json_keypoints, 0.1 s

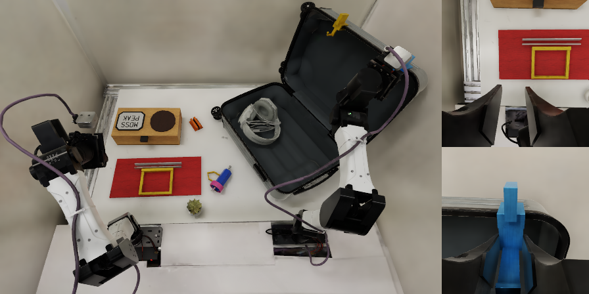R 354 -521 456, 47 -87 18, -88 -47 3, 28. L 192 369 279, 67 3 -74, 3 -100 -1, 31. Camera -180 5 950, 52 -2 -86, -2 -100 2
{"right": {"points": [298.0, -417.2, 434.3, 375.2, -509.8, 455.1, 333.0, -532.3, 456.7]}, "left": {"points": [111.0, 365.5, 367.4, 192.4, 343.4, 278.3, 190.7, 394.3, 278.7]}}

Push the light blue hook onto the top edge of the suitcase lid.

{"right": {"points": [287.1, -400.5, 441.1, 351.8, -499.6, 463.3, 334.1, -509.0, 464.0]}, "left": {"points": [110.8, 365.5, 367.4, 192.2, 343.2, 278.3, 190.4, 394.9, 278.7]}}
